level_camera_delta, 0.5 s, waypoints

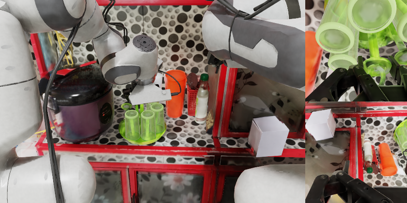R 207 331 653, 2 87 49, -100 -2 7, 87. L -60 592 919, -9 88 46, -98 1 -21, 43. Camera 738, -1 54 84, 100 2 0

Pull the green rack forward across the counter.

L498498503500499501521
